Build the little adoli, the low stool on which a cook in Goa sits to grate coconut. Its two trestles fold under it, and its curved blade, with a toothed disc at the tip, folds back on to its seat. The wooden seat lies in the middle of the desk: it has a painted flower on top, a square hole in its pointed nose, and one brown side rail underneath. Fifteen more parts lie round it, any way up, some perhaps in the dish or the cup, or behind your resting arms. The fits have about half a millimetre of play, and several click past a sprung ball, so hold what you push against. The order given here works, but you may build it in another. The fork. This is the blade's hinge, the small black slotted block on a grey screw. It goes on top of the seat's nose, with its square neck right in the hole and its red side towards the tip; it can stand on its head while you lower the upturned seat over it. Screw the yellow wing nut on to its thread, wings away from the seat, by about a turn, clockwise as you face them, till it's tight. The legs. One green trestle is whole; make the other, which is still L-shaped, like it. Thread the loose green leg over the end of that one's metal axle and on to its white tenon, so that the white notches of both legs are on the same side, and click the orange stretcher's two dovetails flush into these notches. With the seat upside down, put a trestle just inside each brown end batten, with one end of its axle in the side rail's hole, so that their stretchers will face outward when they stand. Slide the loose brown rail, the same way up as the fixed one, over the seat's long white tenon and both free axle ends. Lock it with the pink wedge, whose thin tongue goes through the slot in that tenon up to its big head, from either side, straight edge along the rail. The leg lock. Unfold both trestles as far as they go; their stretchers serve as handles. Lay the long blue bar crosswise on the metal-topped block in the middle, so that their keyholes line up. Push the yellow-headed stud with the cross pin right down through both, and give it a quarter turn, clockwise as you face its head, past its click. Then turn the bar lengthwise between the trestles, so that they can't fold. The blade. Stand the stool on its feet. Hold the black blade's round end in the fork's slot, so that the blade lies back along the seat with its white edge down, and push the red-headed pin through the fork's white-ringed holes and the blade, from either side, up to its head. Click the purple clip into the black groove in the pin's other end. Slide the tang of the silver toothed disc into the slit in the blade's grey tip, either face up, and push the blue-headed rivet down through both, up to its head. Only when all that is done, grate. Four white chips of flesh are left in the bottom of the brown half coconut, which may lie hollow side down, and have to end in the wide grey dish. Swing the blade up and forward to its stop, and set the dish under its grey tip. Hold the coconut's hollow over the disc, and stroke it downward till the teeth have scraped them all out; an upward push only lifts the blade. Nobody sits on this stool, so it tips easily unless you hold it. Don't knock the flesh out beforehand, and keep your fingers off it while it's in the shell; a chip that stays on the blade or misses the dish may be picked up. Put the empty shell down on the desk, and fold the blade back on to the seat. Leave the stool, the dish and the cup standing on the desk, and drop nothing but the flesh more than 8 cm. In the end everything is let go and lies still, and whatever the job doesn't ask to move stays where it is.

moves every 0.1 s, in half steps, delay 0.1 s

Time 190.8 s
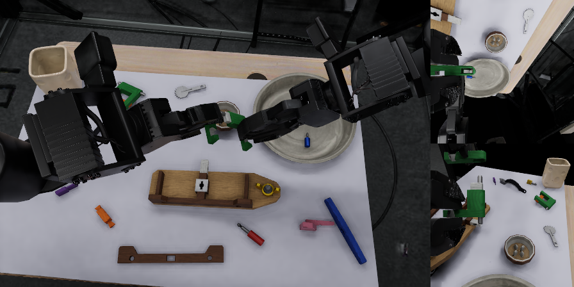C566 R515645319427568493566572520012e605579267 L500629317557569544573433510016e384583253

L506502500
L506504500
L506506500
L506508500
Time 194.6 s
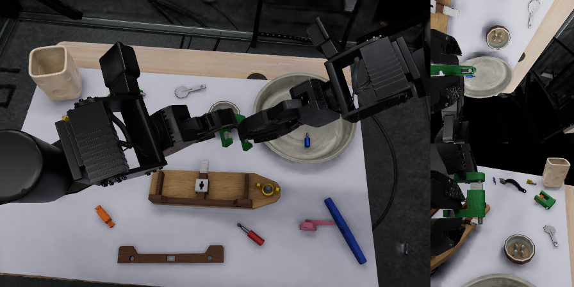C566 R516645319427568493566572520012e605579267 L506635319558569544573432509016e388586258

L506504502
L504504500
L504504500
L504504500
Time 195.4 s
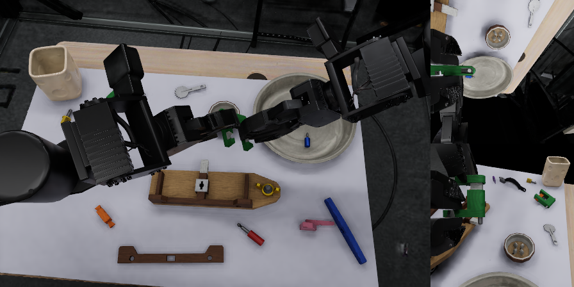C566 R516646319428569494567572520012e605579267 L507636319558569544573433509016e389586259

R496496498
R496496498
R496496498
R496496498 L502502500
L504504502
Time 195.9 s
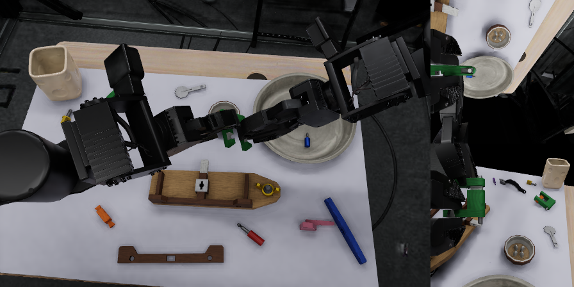C566 R515645318427568493566573519012e605579267 L507636319558569544573432509016e389586259

R504504500 L504506504
R504502500 L504506504
R504502500 L506506504
L506506504
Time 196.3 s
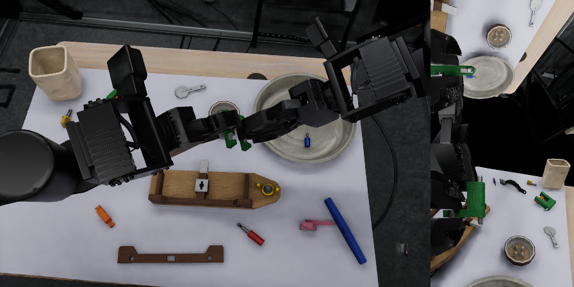C566 R515645318427568493566573520012e605579267 L508637319558569544573432509016e390587260

L504506504
L504506504
L506506502
R496496498 L504506502
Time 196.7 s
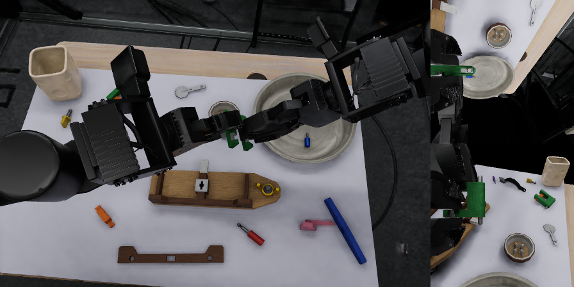C566 R516646319428569494567572520012e605579267 L508638320558569544573432509016e391587261

R494494498 L502504502
R494494498
R494494498
R494494496
R494494496
R494494496
R494494496
R494494496 L500502500500500500516
R494494496 L500502500500500500516
R494494498 L500502500500500500513
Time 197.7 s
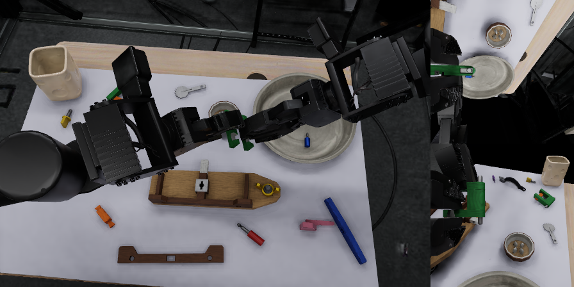C566 R516646319428569494567572519012e605579267 L509639320558569544573433509020e391587261

R494496498 L504498500500500500506
R494496498 L504496498
R494496498 L504496498
R494496498 L504496498
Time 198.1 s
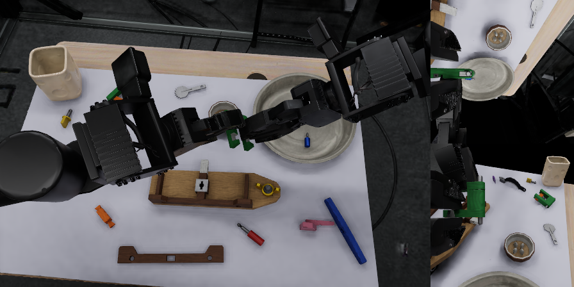C566 R516646319428569494567572519012e605579267 L508640320557569544574433510029e391587261

R494496498 L504494500
R494496498 L504494500
R494496498 L504496500
R494496498 L506496500
R494496498 L506494500
R494496498 L504494498
R494496498 L504494498
R494496498 L506494498
R494496498 L506494498
R494496498 L496484492
R494496498 L487472485
L479466481
R506502504 L475468483
R506504506 L485480489
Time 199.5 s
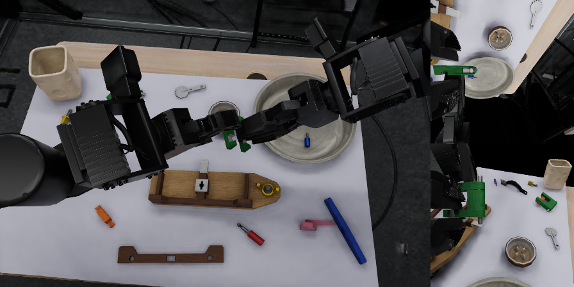C566 R515645318427568493565573520012e605579267 L505635317558569544573433509029e388586258

R506504504 L496490498
R504502504
R504502502
R504502502
R504502502
R504502502
R504502504
R502502502
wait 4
R502502496502494500490 L488500501
R504504492506486500490 L476500501
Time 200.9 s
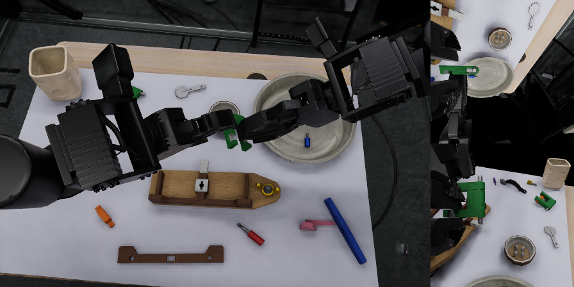C566 R516645318427568492566572521012e605579267 L504633316558569544573433509029e386584255

R502504490508484500490 L468500506
R501502490508484502490 L468500506
R498500492504488502490 L476500505
R496500492504488500490 L476500505
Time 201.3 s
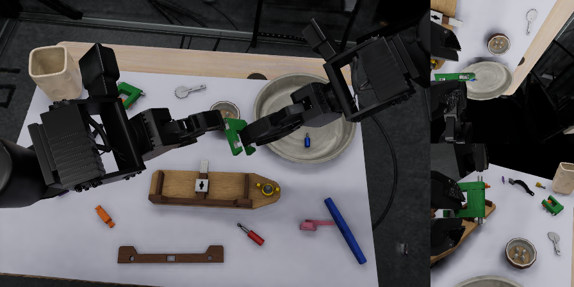C566 R516646316428568489563571531012e604580268 L499633316558569544573433509029e383584251

R500504492506486500490 L472500505
R501502488508482502490 L466500508
R501504486508482502490 L468500508
R497500490504488500490 L478500507
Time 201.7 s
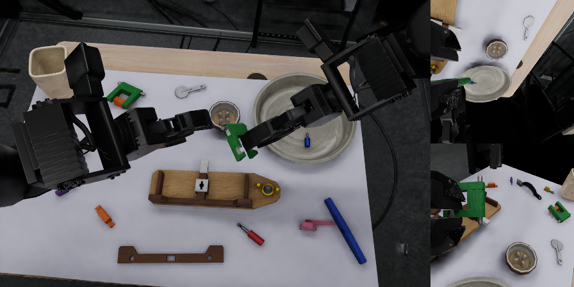C566 R517647315429569485559569542012e603580269 L494633317558569544573433509029e381583247

R499504484508480500490 L488500503
R503506480514468501490 L496500502
R501504474514464503490e496486504
R499504472516464503490
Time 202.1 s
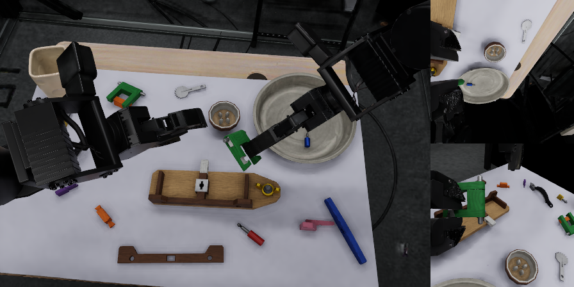C566 R518648312432570478550566556012e602579270 L492633317558569544573433509029e380583245

R505508474516464499490
R505506474516464501490
R503506474516464501490
R505508474516464501490
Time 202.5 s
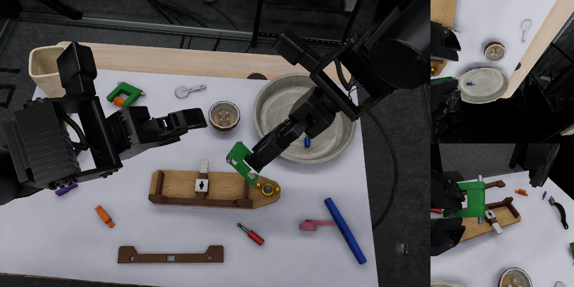C566 R519650307440573469530557577012e602577269 L492633317558569544573433509029e380583245

R505508474516462503490
R507506474514462503490
R507508474514464503490
R507508476516464503490e512506493
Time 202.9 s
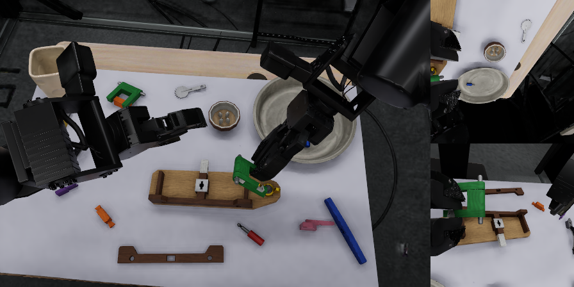C566 R520651303447576463509549587012e603575269 L492633317558569544573433509029e380583245

R507508474516464503490
R503506472514464505490
R505508472514464505490
R507508476514466503490
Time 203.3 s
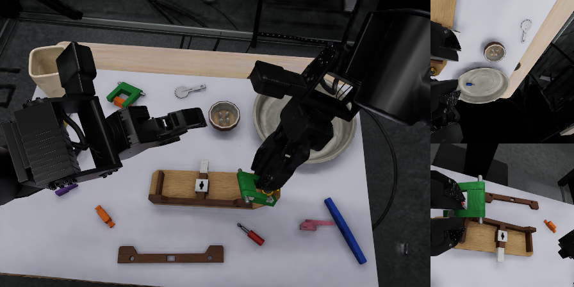C566 R522653298456580459482537591012e605576267 L492633317558569544573433509029e380583245

R505506484508480502490
R505504486508482502490
R509506486510476502490
R505504484510476502490
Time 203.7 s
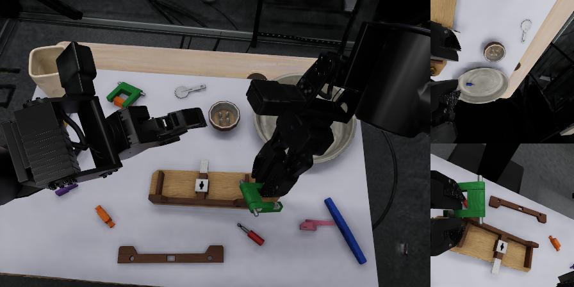C566 R523654295461582458468530590012e606576267 L492633317558569544573433509029e380583245

R505506486508480502490
R505504486508480502490
R505504488506480500490
R505504488506482500490
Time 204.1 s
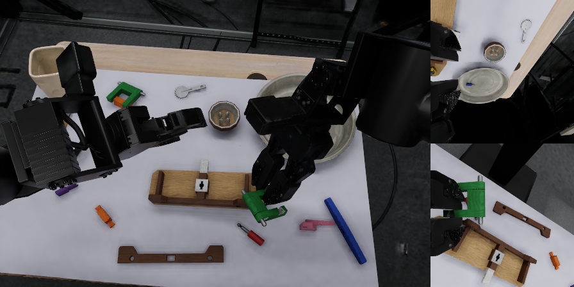C566 R524655293466584458454524585012e607576266 L492633317558569544573433509029e380583245

R502504490506484502490e504510496
R504504490504486502490e506512496
R501504490504488502490
R502502492504488502490
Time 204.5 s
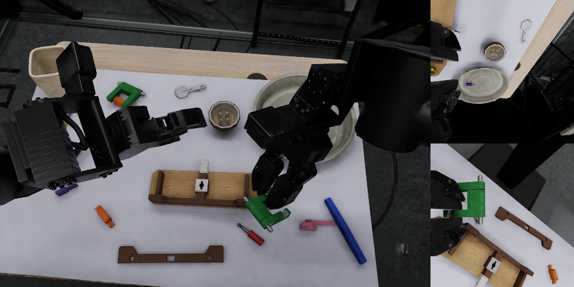C566 R525655291469585458444520581012e608577266 L492633317558569544573433509029e380583245

R502502492504488502490
R504504492504490500490
R502506490504488500490
R504504492504488500490
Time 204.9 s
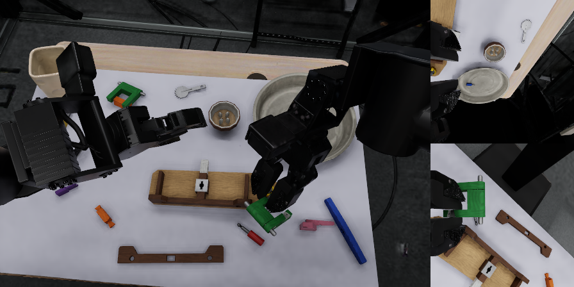C566 R525656289472587458437516576012e608577265 L492633317558569544573433509029e380583245

R504504492504488500490
R504504492504488502490
R502504492504488502490
R504504492504488500490
